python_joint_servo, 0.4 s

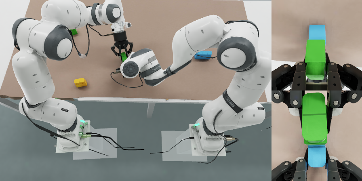R joints 1 24 59 -130 -78 140 105, 330 83 27, 48 13 -87, 26 -97 0, 31. L joints -16 22 -16 -109 -21 98 -35, 377 97 64, -64 -17 -75, 26 -97 0, 31. Camera -216 0 1034, 37 2 -93, 3 -100 -1
right.servo_j([0.025, 0.415, 1.030, -2.260, -1.368, 2.437, 1.825])
right.gripper.move(0.031)
left.servo_j([-0.276, 0.375, -0.278, -1.908, -0.368, 1.714, -0.607])
left.gripper.move(0.031)

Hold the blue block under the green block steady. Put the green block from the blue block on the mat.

right.servo_j([0.032, 0.422, 1.022, -2.259, -1.378, 2.437, 1.832])
right.gripper.move(0.000)
left.servo_j([-0.272, 0.336, -0.280, -1.888, -0.374, 1.656, -0.624])
left.gripper.move(0.000)
